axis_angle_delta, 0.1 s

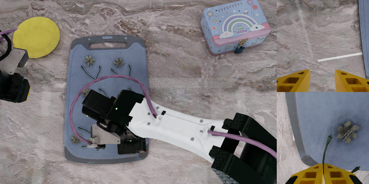R 177 24 56, -1 -1 -100, 100 8 -1, 1. L 287 322 126, 13 -3 -99, -20 -98 0, 30. Camera -1 -10 871, 36 2 -93, 1 -100 -2

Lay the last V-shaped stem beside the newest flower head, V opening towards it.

right position: 0.0 0.2 0.3; rotation: 0.52 -0.59 0.62 1.7; gripper: 0.0
left position: 0.0 0.0 0.0; gripper: 3.0
